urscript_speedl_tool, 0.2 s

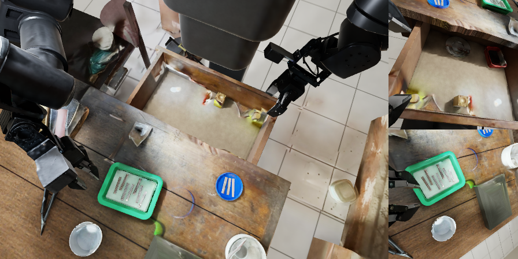R -267 570 49, 25 88 -40, -73 -10 -67, 28. L 235 664 285, -47 82 -33, 19 46 87, 101. Camera 691, 0 96 30, 100 0 0

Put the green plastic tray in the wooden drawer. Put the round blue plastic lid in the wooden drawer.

speedl(in_tool([0.130, 0.004, 0.176, 0.53, -0.40, -0.85]), a=5) # right
rq_move(190) # right
speedl(in_tool([0.065, -0.207, 0.078, -0.63, -0.01, -0.89]), a=5) # left
rq_move(17) # left
